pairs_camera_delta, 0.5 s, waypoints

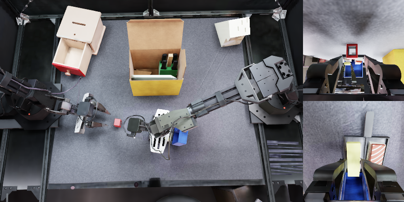R 34 132 964, 0 27 96, 16 -95 27, 25. L -177 72 988, 81 30 51, 17 -94 28, 43. Camera 1010, -1 -29 -96

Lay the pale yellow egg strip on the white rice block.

R: position x=+5 y=+0 z=+7 rotation rx=+0.3 ry=+1.0 rz=+0.1 grip=-25 | L: position x=+0 y=+0 z=+0 rotation rx=+0.0 ry=+0.0 rz=+0.1 grip=+1
